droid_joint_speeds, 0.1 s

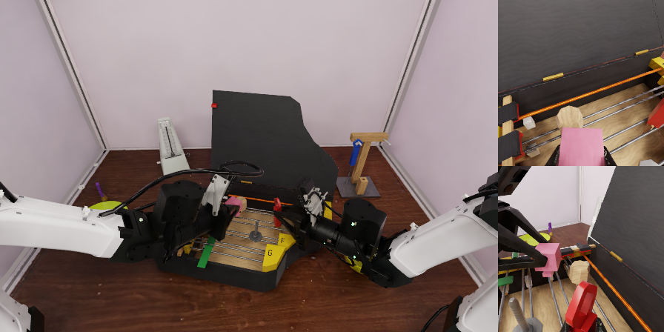R joints 49 90 22 63 -5 -1, 259 -85 155, 59 80 -8, 80 -59 1, 18. L joints -61 91 48 20 -20 -8, 276 32 158, 72 -58 -39, -62 -78 0, 30. Camera -163 -8 630, 78 -1 -62, -2 -100 -1

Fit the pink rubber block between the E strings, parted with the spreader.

[-0.24, 0.10, 0.04, 0.09, -0.61, -0.01, 1.00, -0.15, 0.12, 0.15, -0.18, -0.46, -0.29, 1.00]
